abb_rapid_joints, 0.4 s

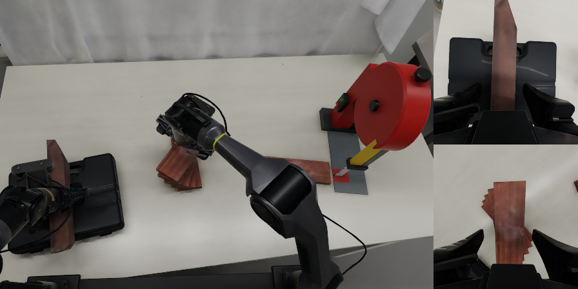R joints 43 123 -102 -10 66 79, 370 -19 117, 21 -5 -98, -55 -83 -8, 99. L joints -8 73 -25 15 29 -32, 227 297 91, 34 9 -94, 22 -98 -1, 85. Camera -9 -7 869, 44 -11 -89, -5 -99 10
T_ROB_R: MoveAbsJ [42.5,123.5,-101.5,-10.4,66.3,79.3], vmax, fine, tool0;
T_ROB_R: g_MoveTo 99.4;
T_ROB_L: MoveAbsJ [-7.6,73.0,-25.1,14.6,28.9,-31.7], vmax, fine, tool0;
T_ROB_L: g_MoveTo 84.5;

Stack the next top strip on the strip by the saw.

T_ROB_R: MoveAbsJ [41.7,128.7,-104.0,-9.6,67.6,77.9], vmax, fine, tool0;
T_ROB_L: MoveAbsJ [-7.6,73.1,-25.1,14.6,28.9,-31.7], vmax, fine, tool0;
T_ROB_L: g_MoveTo 84.9;
